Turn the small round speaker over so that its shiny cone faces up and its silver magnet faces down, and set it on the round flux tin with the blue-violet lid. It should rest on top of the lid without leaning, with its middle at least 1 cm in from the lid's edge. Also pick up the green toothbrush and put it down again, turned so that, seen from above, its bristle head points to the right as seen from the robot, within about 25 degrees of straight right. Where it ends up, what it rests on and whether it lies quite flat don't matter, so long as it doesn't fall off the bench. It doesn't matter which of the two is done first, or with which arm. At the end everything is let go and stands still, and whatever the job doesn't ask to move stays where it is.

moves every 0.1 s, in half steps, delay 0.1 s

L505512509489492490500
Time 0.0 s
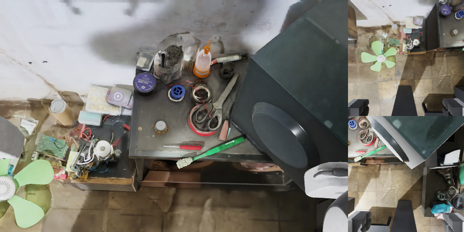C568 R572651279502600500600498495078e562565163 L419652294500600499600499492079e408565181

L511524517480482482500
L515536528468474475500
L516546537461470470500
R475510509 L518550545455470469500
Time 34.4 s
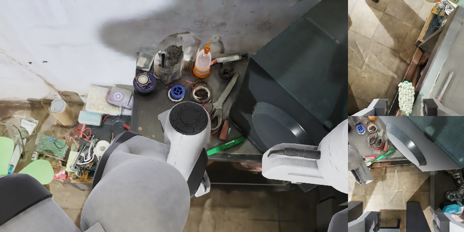C568 R557654285500600499599500490056e606571179 L507733312500600500460500592036e471596247

L493498500
L493498500
L494498499
L496498498
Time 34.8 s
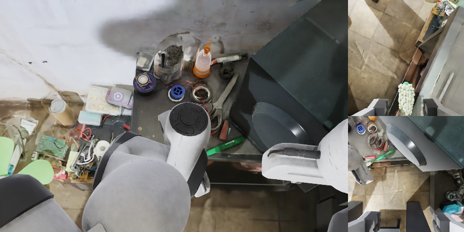C568 R557654285500600499599500490056e606571179 L507734313500600500460500592036e471596247

hold
hold
hold
hold
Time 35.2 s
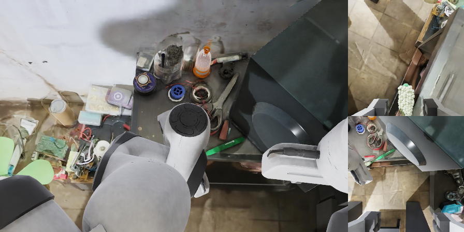C568 R557654285500600499599500490056e606571179 L506734312499600500460500592036e471596247

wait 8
L499506498500504500500
L496512498
L496518498499506498500
L496518498499508498500
L500522500499508498500
L501526502
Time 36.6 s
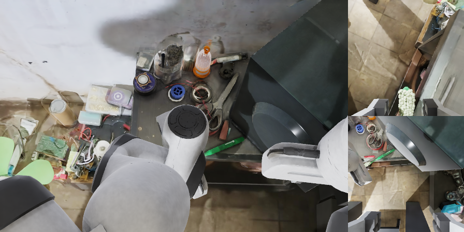C568 R557654285500600499599499490056e606571179 L506734312499600500461499592036e471596247

L502530503
L503532505
L503532505
L504526507
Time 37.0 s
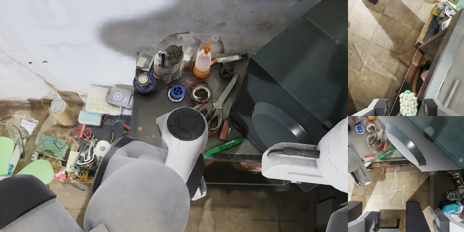C568 R557654285500600499599499490056e606571179 L505736311499600500461499592036e471596247

L507522507
L508520509
L508518509
L508518509
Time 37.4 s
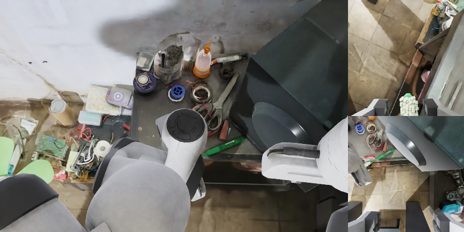C568 R557654285500600499599499490056e606571179 L505737311499600500462499592036e472597247

L508518509
L508514509
L507510507
L505504504
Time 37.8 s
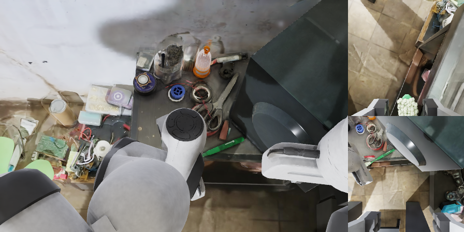C568 R557654285500600499599499490056e606571179 L505739312500600500463500593036e472599249

hold
L502496499
L499496498
L498496497
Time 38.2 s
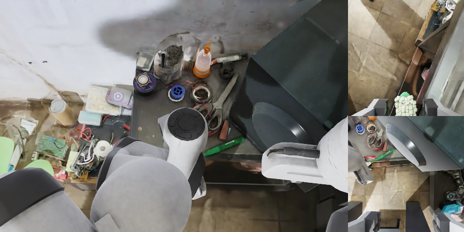C568 R557654285500600499599499490056e606571179 L506739312500600500463500593036e472600249

L498496497
L498496497
L498496497
L498496497
L498496497
L498496497
L498496497
L498496497
L498496497
L498496497
L498496497
L498496497
L498496497500498500491
L498496497500498500491
L498496497500500500483
L499496498500500500485
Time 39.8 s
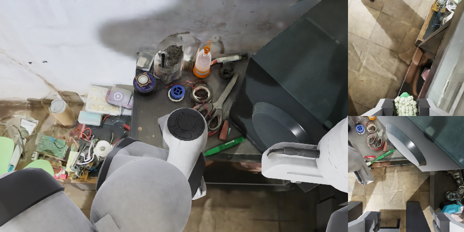C568 R557654285500600499599500490056e606571179 L506739312500600500463500593022e472600249

L500496500500500500486
L500496500500500500491
L498498501500500500491
L496474500500500500491
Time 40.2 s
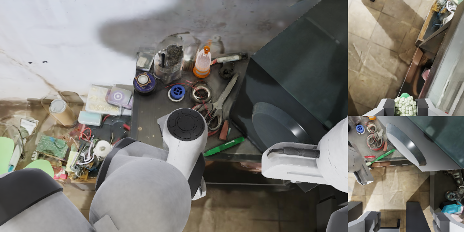C568 R557654285500600499599500490056e606571179 L506739312500600500463500593020e472599249

L493450500
L485430509501506502490
L477418516498512501490
L472428527499522503490
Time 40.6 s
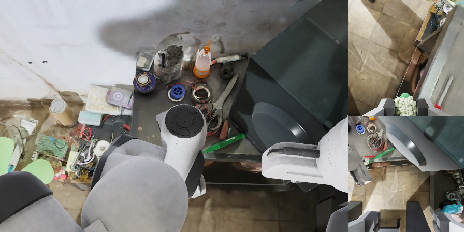C568 R557654285500600499599500490056e606571179 L505733313501600501463500593020e470595247

L469442533499530503490
L474468526499568503490
L482488516498604504490
L490500506498630504490
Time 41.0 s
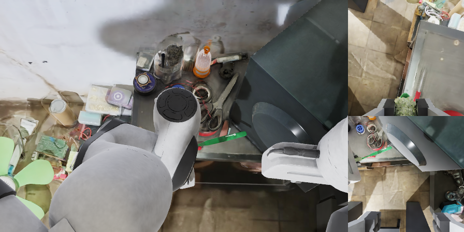C568 R557654285500600499599500490056e606571179 L502724317501600501485499599020e465589247

L497504502497640502490
L499502503498644501490
L500500504500646500490
L501498506502646499490
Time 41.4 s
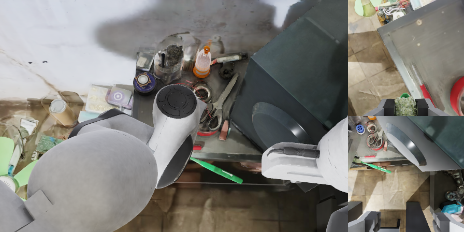C568 R557654285500600499599500490056e606571179 L501725316499600499554501584020e460588252

L500498504502646499490
L500498504501646497490
L499498506501646497490
L500498507501646497490
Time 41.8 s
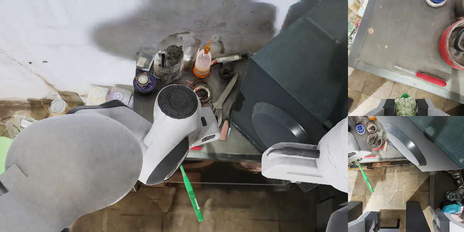C568 R557654285500600499599500490056e606571179 L501724316499600499598501522020e455587257

L498498508501646497490
L500500507501646497490
L500500507501646497490
L500500507501646497490
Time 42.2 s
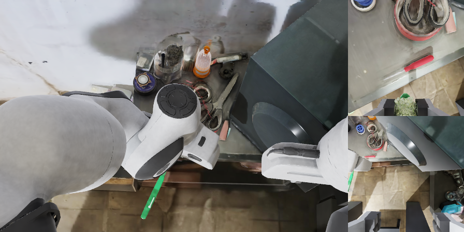C568 R557654285500600499599500490056e606571179 L500724316499600499590500455020e450587261

L500502507502644499490
L502506527502612499490
L506510548500578500490
L511516571500556500490
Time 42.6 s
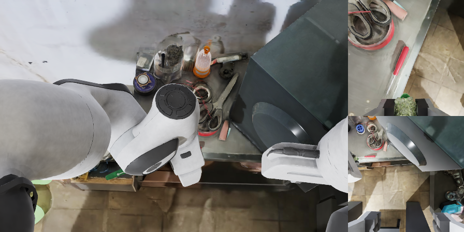C568 R557654285500600499599500490056e606571179 L500723317500600500532500405020e444587266

L515524585500546500490
L519530577500534500490
L520542570500528500490
L518548559497524499490
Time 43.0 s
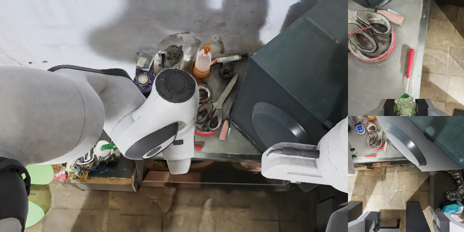C568 R557654285500600499599500490056e606571179 L500722324500600500511500401020e441588269

L517548555497522499490
L515546552499518498490
L513538544500512500490
L510534539500508500490
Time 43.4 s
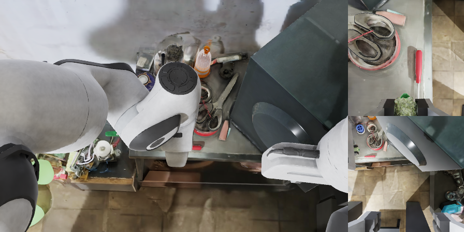C568 R557654285500600499599500490056e606571179 L501725329500600500500500400020e441593272

L510534536500508500490
L509534537500508500490
L509536537500506500490
L507538538
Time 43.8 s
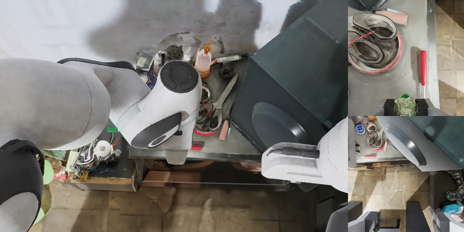C568 R557654285500600499599500490056e606571179 L502727331500600500496500400020e442595274

L507534534
L506530532
L504526530
L503522528
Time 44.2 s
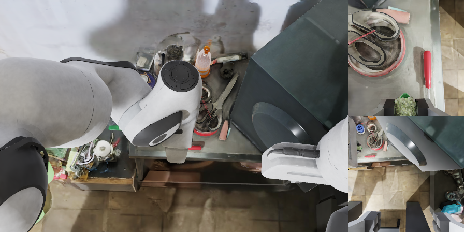C568 R557654285500600499599500490056e606571179 L502729332500600500495500400020e442597275

L502522527
L504522526
L505520523
L507514519
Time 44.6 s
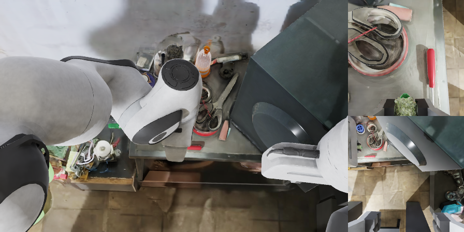C568 R557654285500600499599500490056e606571179 L502730333499600500494500400020e442598276

L507506512
L506500506
L504494500
L501492497
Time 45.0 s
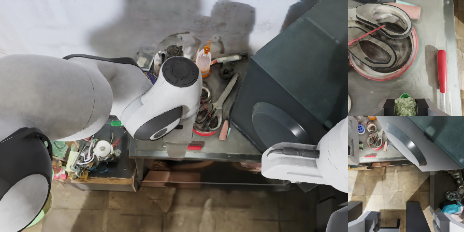C568 R557654285500600499599500490056e606571179 L503733336500600499494499400020e442602278

L498494497
L495494496
L495494496
L495494496
L495494496
L495494496
L495494496
L495494496
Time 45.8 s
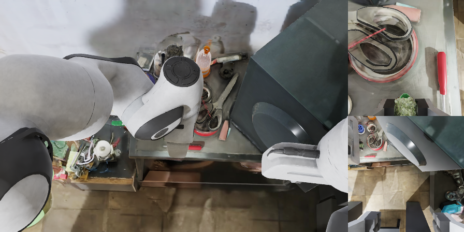C568 R557654285500600499599500490056e606571179 L503733336500600499494499400020e442602278

L495494496
L495496496
L495496496
L496498498
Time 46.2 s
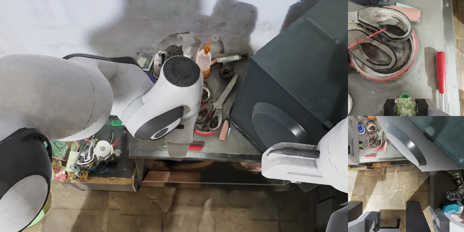C568 R557654285500600499599500490056e606571179 L503732336500600499494499400020e442602278

hold
hold
hold
hold
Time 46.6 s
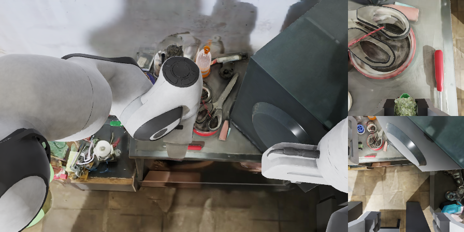C568 R557654285500600499599500490056e606571179 L502732336500600499494499400020e441601278

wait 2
L503512501
L500520500
L501528502
L503536501
L507538503
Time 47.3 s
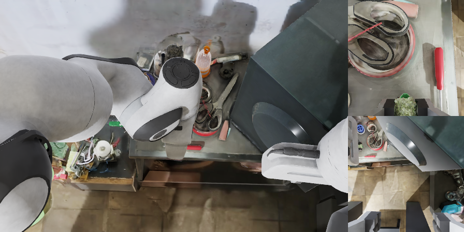C568 R557654285500600499599500490056e606571179 L501733335498600500494499400020e442601278

L509540504
L510536505
L510532508
L511526510
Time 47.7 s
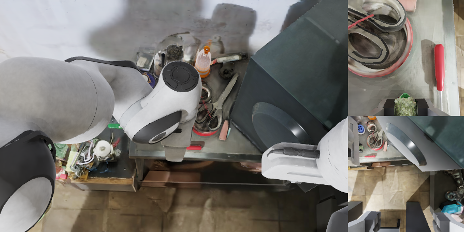C568 R557654285500600499599500490056e606571179 L501735334498600499494499400020e443602278

L512524512
L514522510501502494516
L514522510501502494516
L511522510501502497514
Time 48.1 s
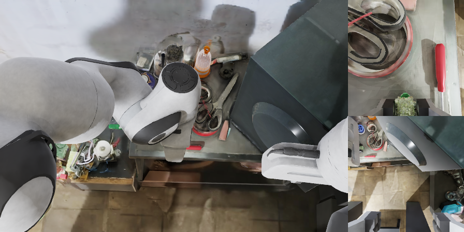C568 R557654285500600499599500490056e606571179 L501736334499600500494500400029e443603278

L509518511
L508510509
L506502506
L504474502
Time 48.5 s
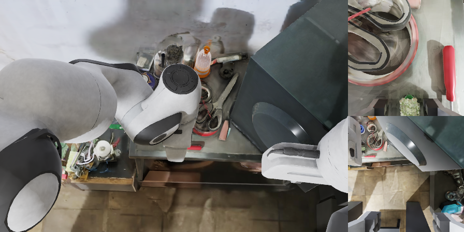C568 R557654285500600499599500490056e606571179 L502739336499600500494500400037e443605280

L502448499
L494410494
L484378489
L456360478
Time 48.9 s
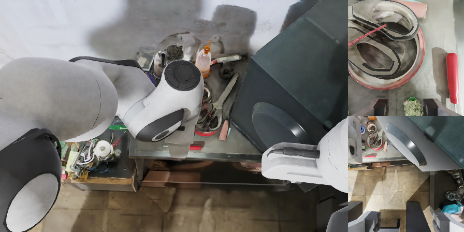C568 R557654285500600499599500490056e606571179 L504735338501600502494502400037e442604279

L429354464
L403370449492500502500
L392386440492500502500
L395406436492500502500
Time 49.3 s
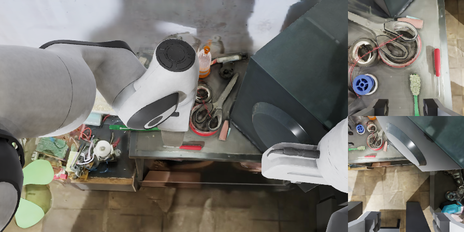C568 R557654285500600499599500490056e606571179 L499718339501600503494503400037e436592274

L403420435492502502500
L420432439492502502500
L430440444494502501500
L450456449494502501500
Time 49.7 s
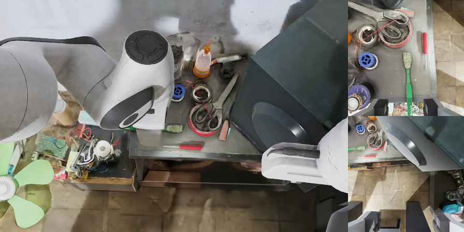C568 R557654285500600499599500490056e606571179 L488708336500600503494503400037e429582268

L463468455494502501500
L475478459493500500500
L480484463493500500500
L481484465493500500500
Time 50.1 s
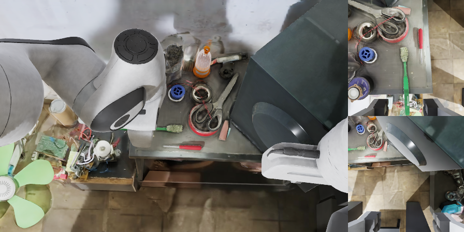C568 R557654285500600499599500490056e606571179 L485705335500600502494502400037e427579265

L479484466494502501500
L481484469
L484486477
L491490485
